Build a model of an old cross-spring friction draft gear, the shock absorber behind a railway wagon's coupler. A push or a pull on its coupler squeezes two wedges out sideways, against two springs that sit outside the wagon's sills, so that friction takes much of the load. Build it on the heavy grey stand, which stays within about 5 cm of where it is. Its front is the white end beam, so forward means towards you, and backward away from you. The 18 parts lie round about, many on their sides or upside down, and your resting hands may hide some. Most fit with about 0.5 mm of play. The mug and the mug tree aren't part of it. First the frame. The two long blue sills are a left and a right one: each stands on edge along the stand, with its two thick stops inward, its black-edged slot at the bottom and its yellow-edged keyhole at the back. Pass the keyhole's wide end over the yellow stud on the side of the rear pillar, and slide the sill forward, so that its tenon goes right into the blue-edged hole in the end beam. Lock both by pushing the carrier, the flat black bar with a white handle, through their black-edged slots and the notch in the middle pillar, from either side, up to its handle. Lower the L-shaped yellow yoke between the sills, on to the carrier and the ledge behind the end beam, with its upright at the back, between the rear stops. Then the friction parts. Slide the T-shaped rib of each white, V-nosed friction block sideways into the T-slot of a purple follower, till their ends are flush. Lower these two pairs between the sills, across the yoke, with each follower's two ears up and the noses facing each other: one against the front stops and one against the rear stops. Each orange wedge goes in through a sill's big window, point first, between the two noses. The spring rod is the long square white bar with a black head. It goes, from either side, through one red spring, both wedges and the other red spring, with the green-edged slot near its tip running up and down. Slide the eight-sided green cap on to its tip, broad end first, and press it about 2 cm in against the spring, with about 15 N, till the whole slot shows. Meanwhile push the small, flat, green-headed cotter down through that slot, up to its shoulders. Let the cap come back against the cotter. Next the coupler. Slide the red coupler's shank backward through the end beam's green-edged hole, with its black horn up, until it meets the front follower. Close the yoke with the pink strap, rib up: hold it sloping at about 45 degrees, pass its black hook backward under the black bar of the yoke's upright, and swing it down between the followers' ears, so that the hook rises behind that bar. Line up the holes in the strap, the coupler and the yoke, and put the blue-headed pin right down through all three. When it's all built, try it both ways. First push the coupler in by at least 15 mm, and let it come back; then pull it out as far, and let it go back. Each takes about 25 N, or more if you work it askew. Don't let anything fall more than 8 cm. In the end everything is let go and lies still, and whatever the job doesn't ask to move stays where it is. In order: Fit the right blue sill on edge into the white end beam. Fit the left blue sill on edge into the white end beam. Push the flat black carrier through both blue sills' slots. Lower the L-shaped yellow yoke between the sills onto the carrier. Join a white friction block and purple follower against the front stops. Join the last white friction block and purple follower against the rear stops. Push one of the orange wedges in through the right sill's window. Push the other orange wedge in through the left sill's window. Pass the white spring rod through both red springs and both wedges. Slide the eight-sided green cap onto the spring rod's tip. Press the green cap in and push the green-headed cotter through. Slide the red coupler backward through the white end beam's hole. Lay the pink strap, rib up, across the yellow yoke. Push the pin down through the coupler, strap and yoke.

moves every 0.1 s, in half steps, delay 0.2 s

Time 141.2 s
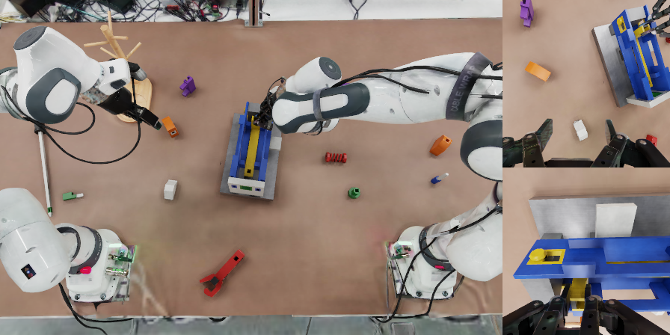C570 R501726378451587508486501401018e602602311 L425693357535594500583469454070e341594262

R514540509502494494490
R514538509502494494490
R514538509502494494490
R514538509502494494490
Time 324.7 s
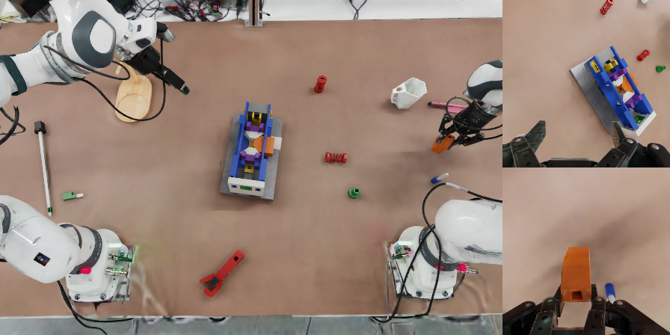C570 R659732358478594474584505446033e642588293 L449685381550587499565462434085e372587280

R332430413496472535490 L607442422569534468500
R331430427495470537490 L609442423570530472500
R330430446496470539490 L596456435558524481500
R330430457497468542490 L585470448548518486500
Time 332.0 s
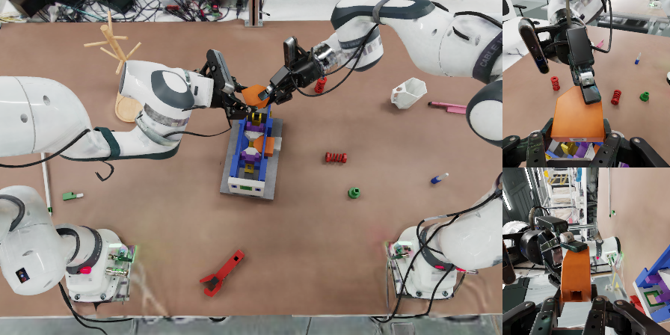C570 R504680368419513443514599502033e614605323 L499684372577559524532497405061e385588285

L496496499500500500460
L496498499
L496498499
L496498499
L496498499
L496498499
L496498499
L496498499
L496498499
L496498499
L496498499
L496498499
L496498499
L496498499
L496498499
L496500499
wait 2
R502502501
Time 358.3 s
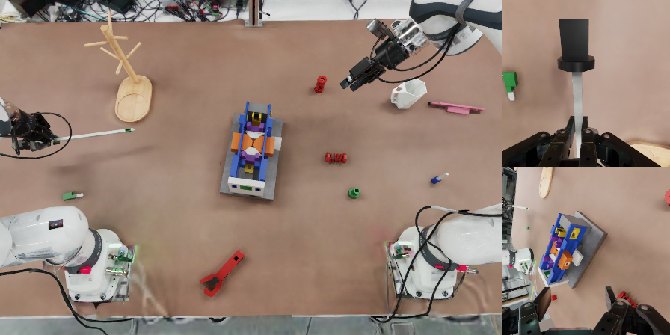C570 R569692387436572474562569537070e631590298 L334727361512599509472495596010e366587274

L431570596498406489490
L434580593498416489490
L438590588498426489490
L452592568498446493490
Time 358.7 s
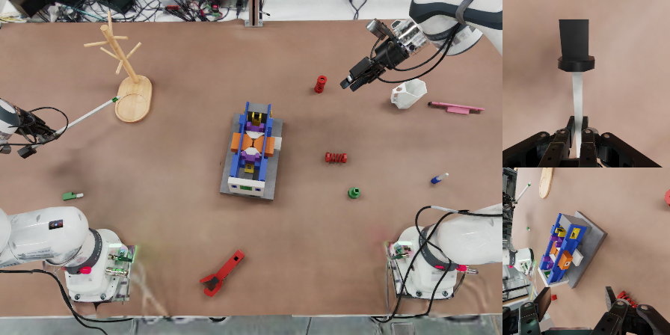C570 R569692387436572474562569537070e631590298 L327734370512598517431496572010e363589289

L465590549498464495490
L475578533496480499490
L478564524498492499490
L476540519
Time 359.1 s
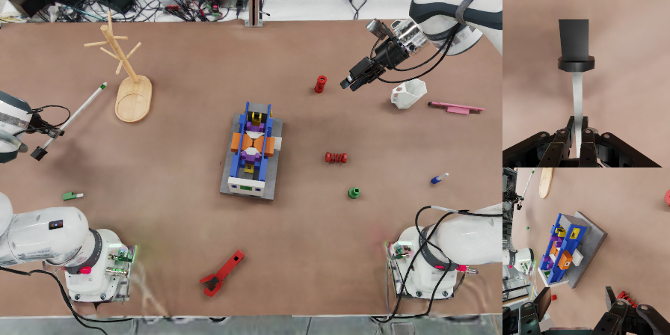C570 R569692387436572474562569537070e631590298 L323746378512597520414500550010e360594306

L477522517
L477510515
L482504515
L484504513
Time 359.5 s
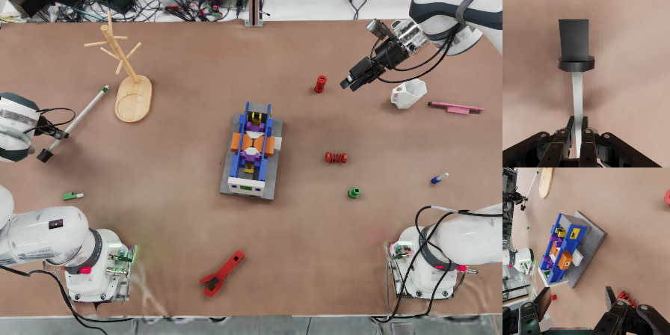C570 R569692387436572474562569537070e631590298 L322752379512597519413501548010e359598312

L484506513
L485506512
L489508507
L494508504
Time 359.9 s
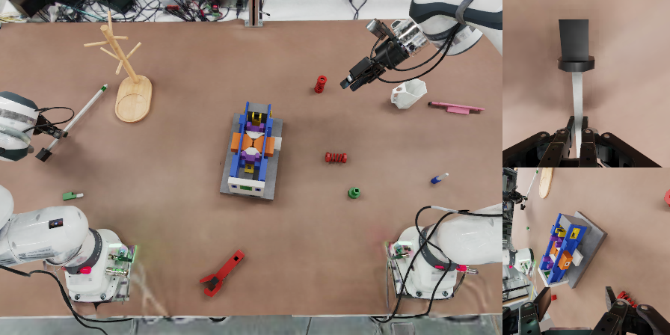C570 R569692387436572474562569537070e631590298 L321752380512597520412501548010e358598313

L499504502
hold
hold
L503496499
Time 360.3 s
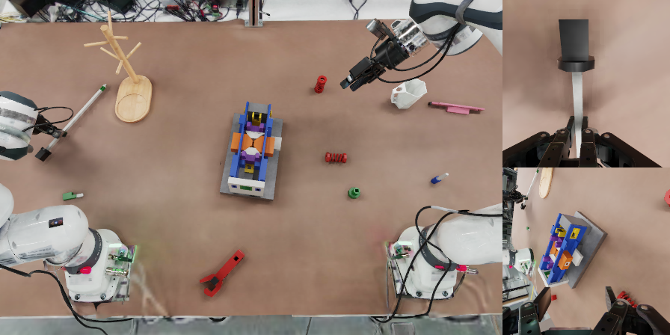C570 R569692387436572474562569537070e631590298 L320753381512597520413501548010e357599314

L503496499
L503496499
L503496499
L503496499
L503496499
L503496499
L503496499
L503496499
L503496499
L503496499
L503496499
L503498497
L503498497
L503500497
L502500494
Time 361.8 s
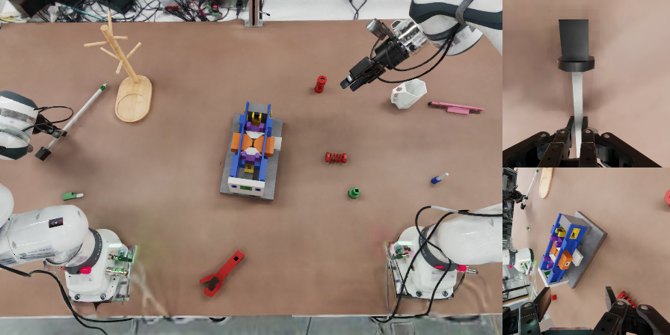C570 R569692387436572474562569537070e631590298 L320753381512597520413500549010e357599314

L502504494
L502508494
L501512496
L501516498
L500520500
L498524499
L496528500
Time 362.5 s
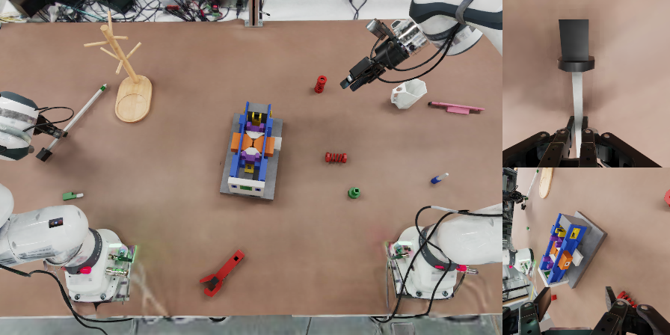C570 R569692387436572474562569537070e631590298 L320753380512597520412501548010e358599314

L494532500
L491534501
L490536503
L488530504
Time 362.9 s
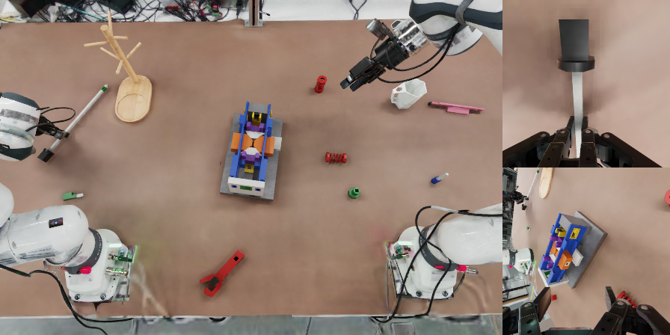C570 R569692387436572474562569537070e631590298 L321754380513597521412501548010e358599315

L487526506
L486522508
L486518510
L486518510
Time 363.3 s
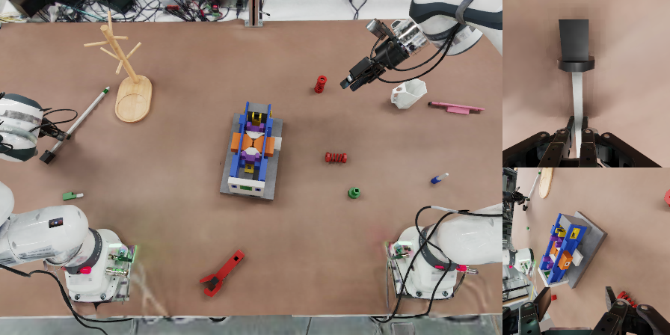C570 R569692387436572474562569537070e631590298 L322756379512597520412501548010e357600316

L486518510
L500500500
L500500500
hold
hold
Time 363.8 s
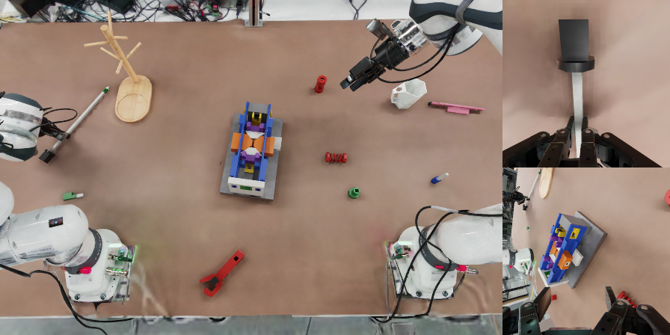C570 R569692387436572474562569537070e631590298 L321756380512597521412501548010e357600316

L504498500500500500528
L506498502500500500528
L504494500500500500528
L501490496500500500519
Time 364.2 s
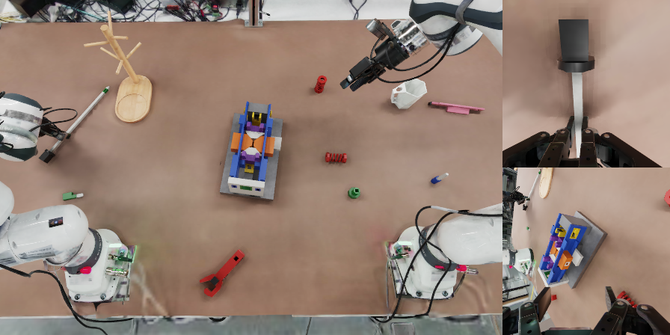C570 R569692387436572474562569537070e631590298 L322756380512597521412500548020e357600316

L498474493500498500508
L496458488
L489430483500504500500
L486408476500510500500
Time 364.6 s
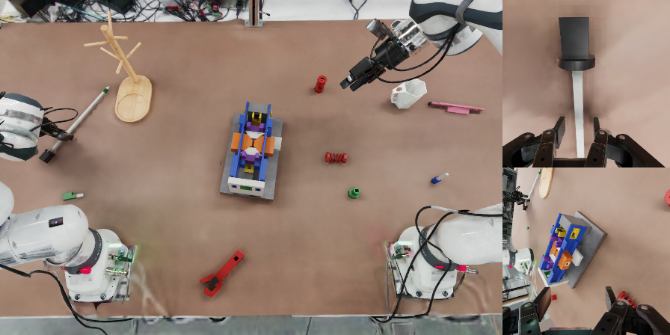C570 R569692387436572474562569537070e631590298 L321756380512597521413500548038e357600315

L473402475506532502500
L464406476509552505500
L454428481512572509523
L444450484512582513523
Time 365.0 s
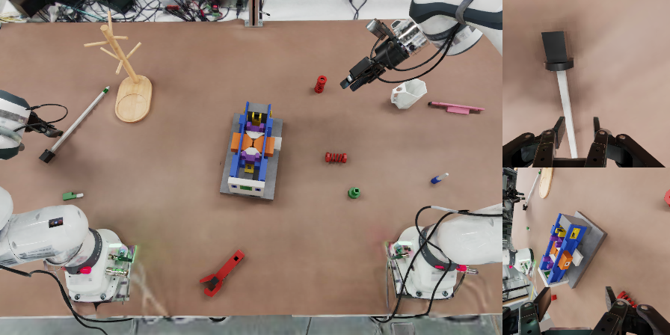C570 R569692387436572474562569537070e631590298 L315747381510597522417496556039e358597310

L435468491514588514522
L430478498513590516511
L432482500515592518500
L430488498514590520500
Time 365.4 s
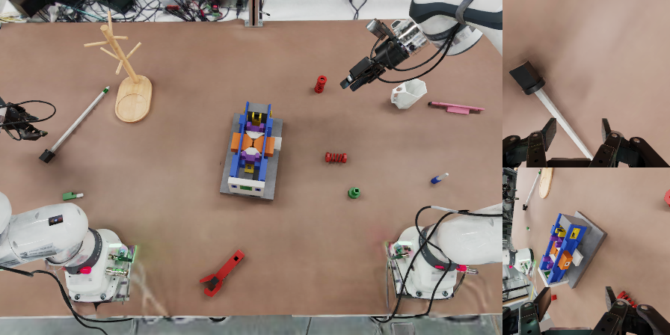C570 R569692387436572474562569537070e631590298 L306739380513596527451483585061e355595304

L435492491514590520500
L439492486514590520500
L444490477514590520500
L449486471516590521500
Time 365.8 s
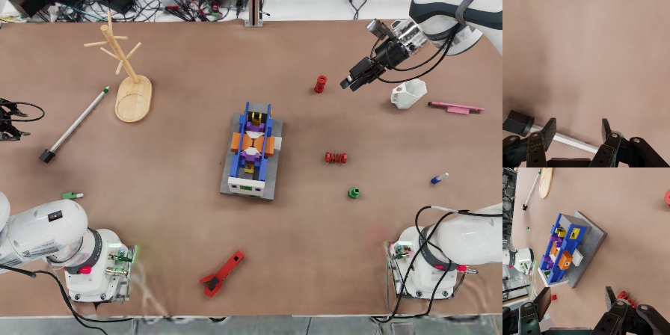C570 R569692387436572474562569537070e631590298 L296737380513595529490472595061e352596304

L457482461516588521500
L464480453516588521500
L478478445517588523500
L486474439517588523500
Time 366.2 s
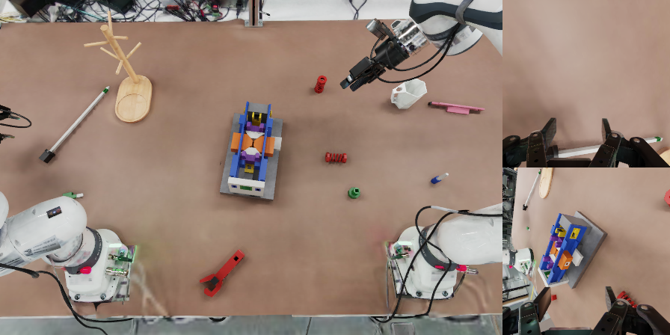C570 R569692387436572474562569537070e631590298 L288735377515593532536464586061e349596304

L503470435519588524500
L517466430519588524500
L534466425520588527500
L550466422520588527500
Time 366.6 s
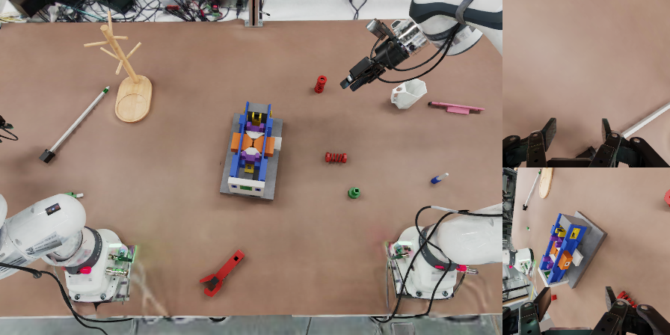C570 R569692387436572474562569537070e631590298 L283734370517592535574465557061e347596301

L563468421520588527500
L573468422522586527500
L580472421522586527500
L587474421524584528500
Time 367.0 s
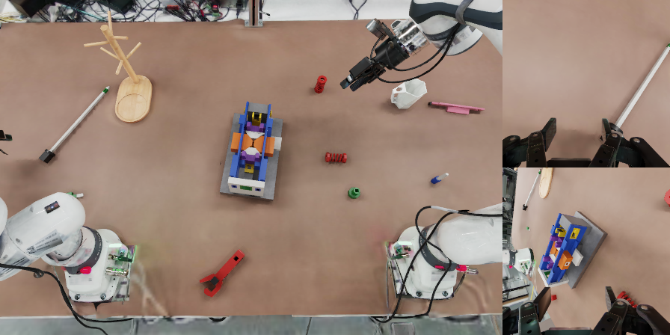C570 R569692387436572474562569537070e631590298 L285732362518591537596475515061e349593295

L588480424523576525500
L588484428521568525500
L574498448518552520500
L563510468514536514500
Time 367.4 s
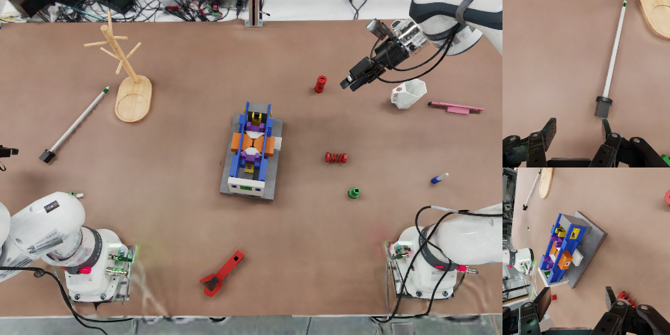C570 R569692387436572474562569537070e631590298 L296731351522590539594491467061e355590287

L547518487510520508500
L536526500505510504500
L528518506
L521514506
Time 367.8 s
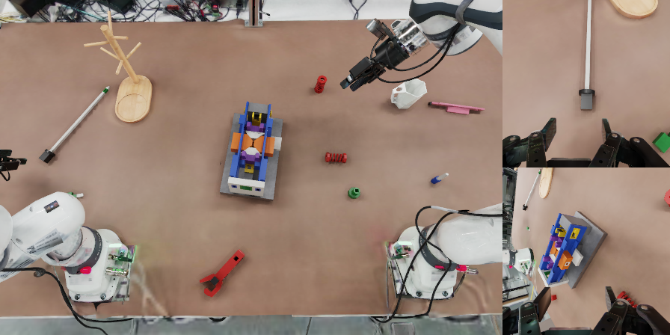C570 R569692387436572474562569537070e631590298 L301733348522589541589499454061e357589283

L516510502
L513506500
L513504500
L513502500
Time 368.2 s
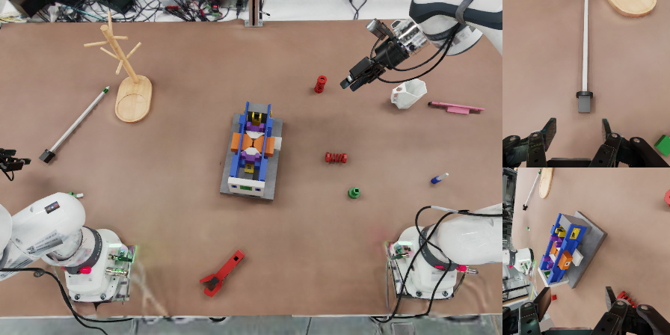C570 R569692387436572474562569537070e631590298 L303735348522589541588500452061e357589284

L511502500
L510502497
L506500496
L501498496
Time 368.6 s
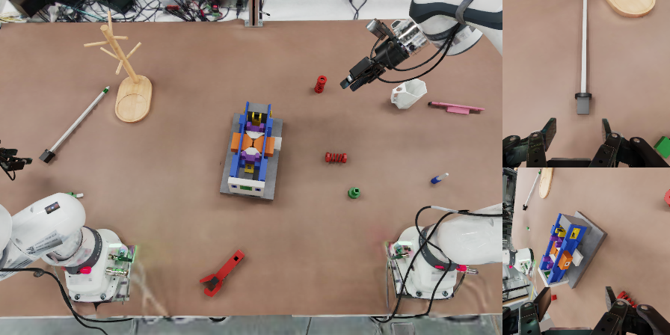C570 R569692387436572474562569537070e631590298 L304735349522589541588500452061e357589285

hold
hold
hold
L502496501
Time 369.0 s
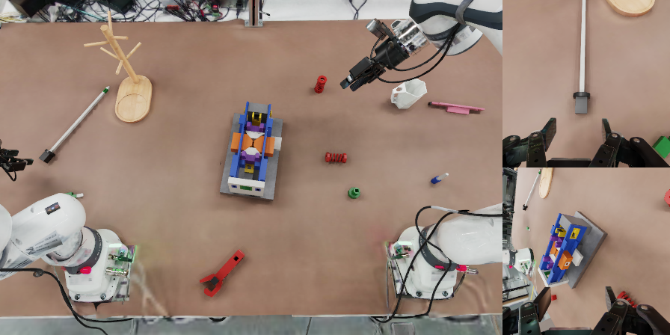C570 R569692387436572474562569537070e631590298 L304736348522589540588500452061e357589285

L502496501
L502496501
L502496501
L502496501
L502496501
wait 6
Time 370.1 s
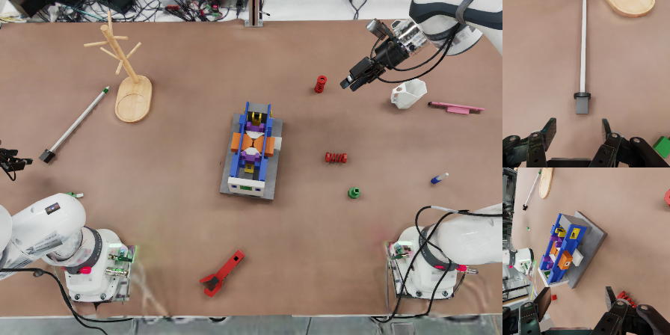C570 R569692387436572474562569537070e631590298 L304735349522589541588500452061e357589284

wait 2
L500528504
L503554510
L506572517
L506588519
L503586520493504502500
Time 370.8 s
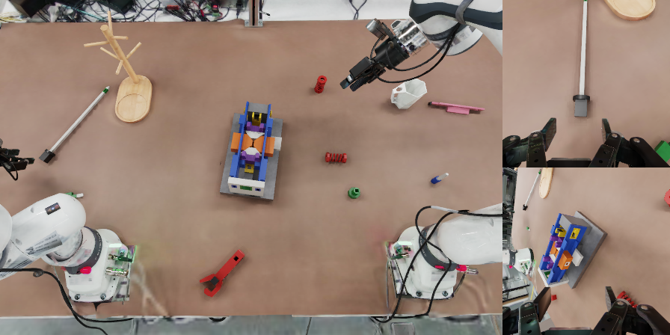C570 R569692387436572474562569537070e631590298 L306736349522588543589500454061e357589285

L497578525493504502500
L490566526495504502500
L488556526
L487550523
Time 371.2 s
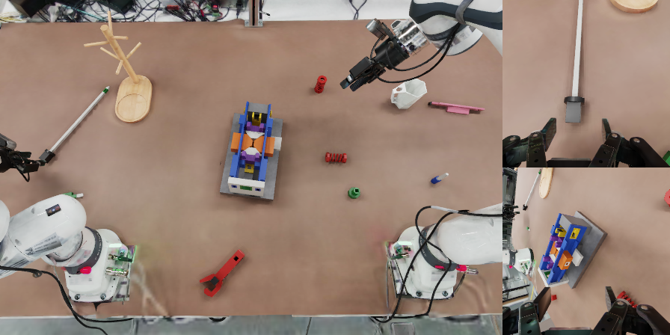C570 R569692387436572474562569537070e631590298 L309746351523588542589499453061e353592294

L488546521
L489544519
L491544518
L492542516
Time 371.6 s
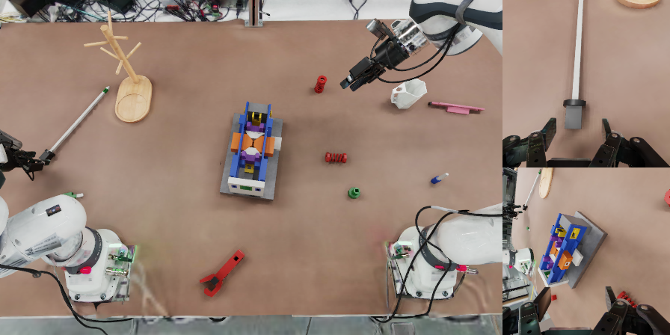C570 R569692387436572474562569537070e631590298 L309749353523588541588499453061e351594298

L490540516
L489534513499504504494
L489530513499504504494
L490528511499502504489
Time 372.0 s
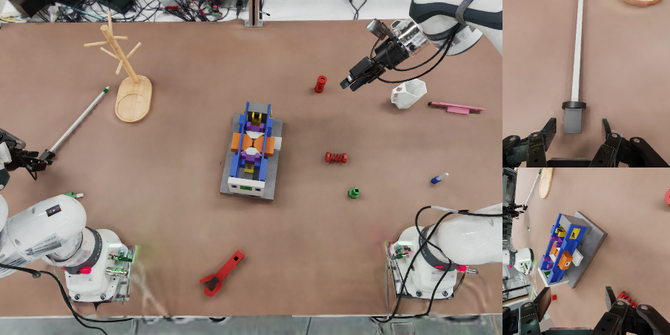C570 R569692387436572474562569537070e631590298 L310752354523588541588499453061e349595301

L490526511499502502495
L490524509497502501490
L488524509497504501494
L489522507497502501489
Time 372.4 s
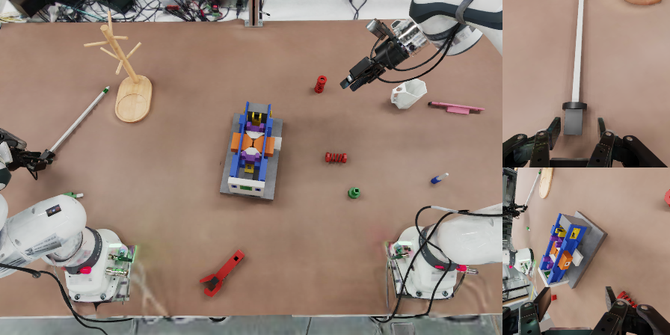C570 R569692387436572474562569537070e631590298 L310752355523588542588499453051e349596302

L492518505499502502494
L495510502499500502460
L496502499500500500461
L499494497500500500461
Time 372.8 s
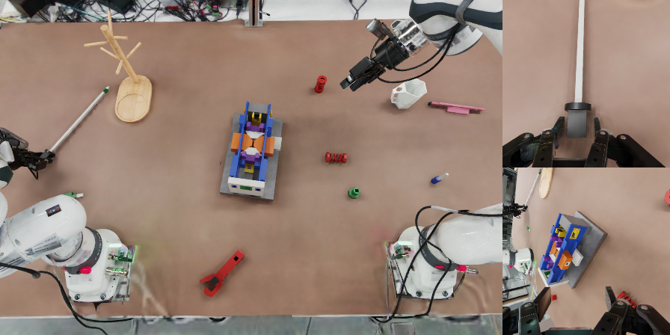C570 R569692387436572474562569537070e631590298 L308755356523589540588499452039e347597305

L499492497502500501475
L499492497502500501476
L501492498502500501476
L501492498
L501492498
L503492499
L504492500
L504492500
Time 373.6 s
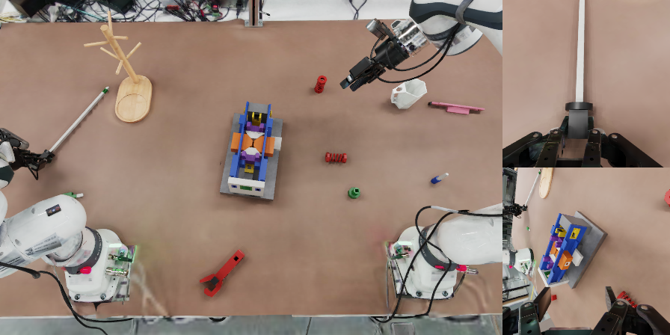C570 R569692387436572474562569537070e631590298 L308756356522589540588500452025e347598306

L506494500
L508496496
L508498496
L506500496
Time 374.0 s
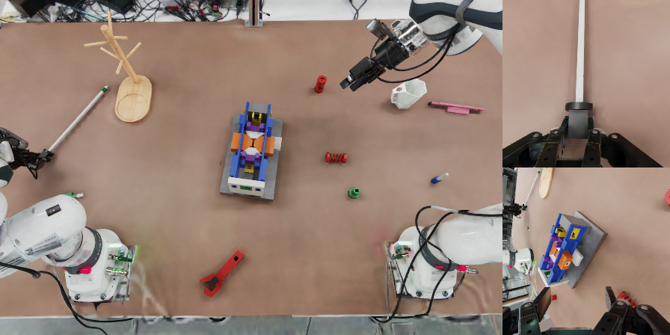C570 R569692387436572474562569537070e631590298 L307755356522589541588500452025e347597305

hold
hold
hold
hold
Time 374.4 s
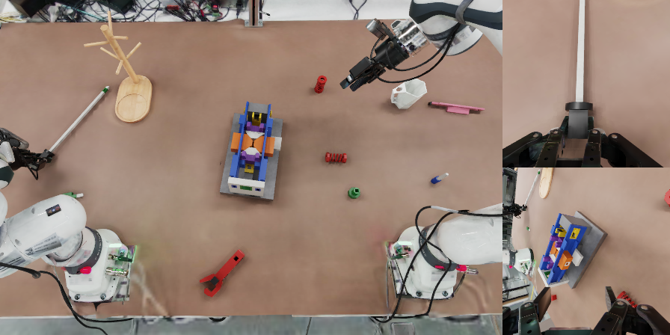C570 R569692387436572474562569537070e631590298 L308755355522589541588500452025e347597305

R502512490506496500500
R503524480511492498500
R505538463518486496500
R505548451525482494500
R507554434536472490500
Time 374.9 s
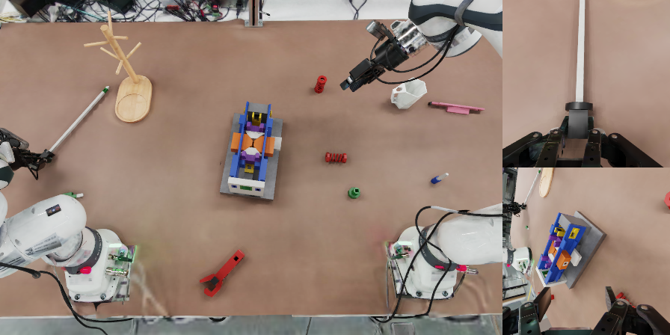C570 R569694387436573475561568541070e630589298 L308755355522589541588500452025e347597305

R511556423545464487500
R515556414554454481500
R520558409560448477500
R526560407559442473500
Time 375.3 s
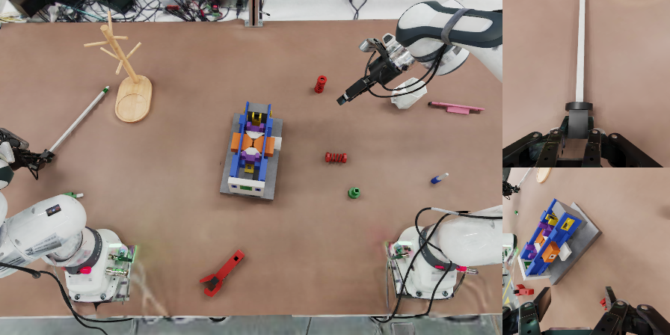C570 R569704381441578479556558560070e630589295 L308755355522589541588500452025e347597305

R527560408559438473500
R529562409556436469500
R531564411552436468500
R528564419545442470500
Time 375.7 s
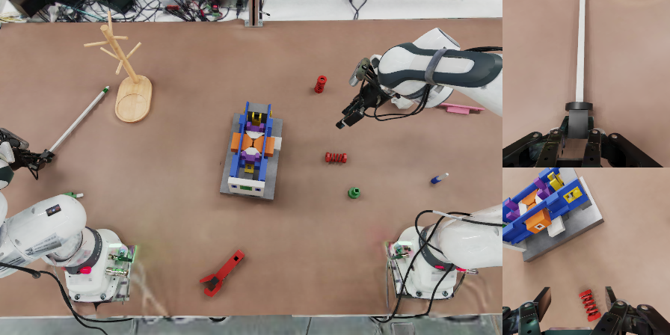C570 R569715370455589489540531586070e630587286 L308755355522589541588500452025e347597305

R522564427538446473500
R515558448528458481500
R509554469521470484500
R503546486512482490500
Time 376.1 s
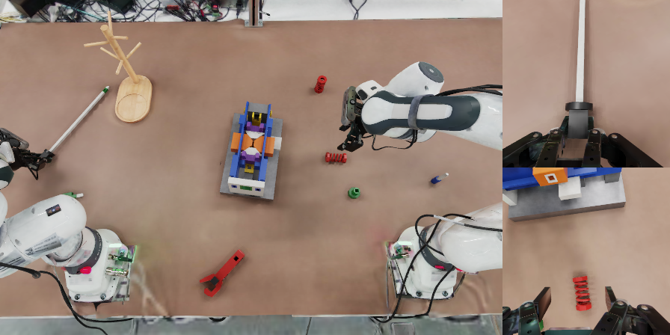C570 R571727358470595499514506599070e629587281 L308755355522589541588500452025e347597305

R497542497507488494500
R496532500503492497500
R495520502
R493508502
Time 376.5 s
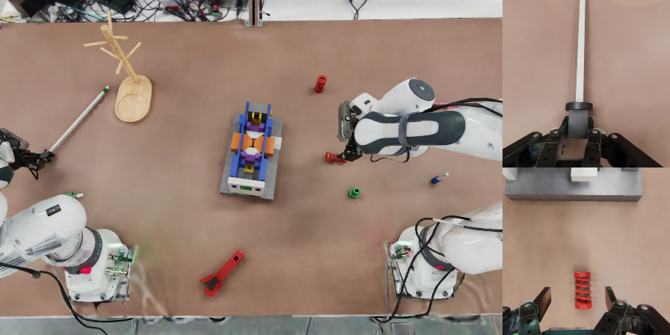C570 R572733356474596502508501600070e627587283 L308755355522589541588500452025e347597305

R490500503
R490496505
R490496505
R490496503
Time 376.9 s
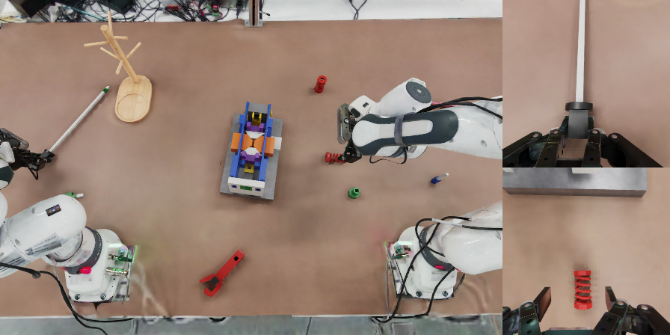C570 R573735356474597501507500600070e626587285 L308755355522589541588500452025e347597305

R494498500
hold
hold
hold
